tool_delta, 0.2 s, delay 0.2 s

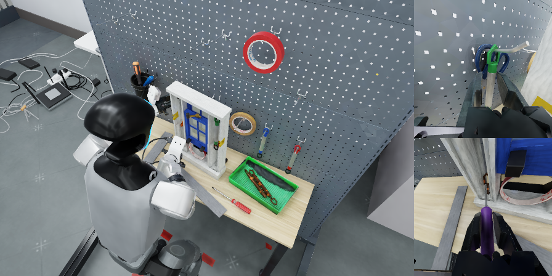R -120 925 677, 11 63 77, 93 21 -31, 19. L -123 764 843, 85 -4 53, 53 -1 -85, 24. Camera 1014, 0 77 64, 100 0 0

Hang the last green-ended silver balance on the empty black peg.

R503502506500499501481 L498505502499499500476
